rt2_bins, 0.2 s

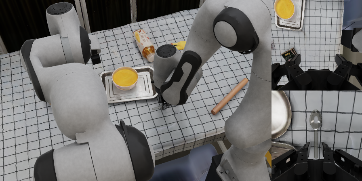R 345 -61 29, 1 0 -100, -100 -2 -1, 29. L 326 250 306, -2 -1 -100, -100 0 2, 85. Camera -402 235 1225, 57 -14 -81, -27 -96 -3

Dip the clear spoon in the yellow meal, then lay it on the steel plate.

0 128 128 126 128 128 128 170 128 128 128 128 128 128 0
